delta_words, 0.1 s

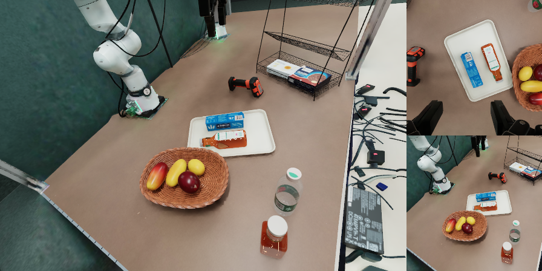R 3 194 604, -4 100 1, -41 -1 -91, 68. Camera 635, -16 73 67, 98 21 0

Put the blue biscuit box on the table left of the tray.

R left 1 down 13 away 1 ccw 1
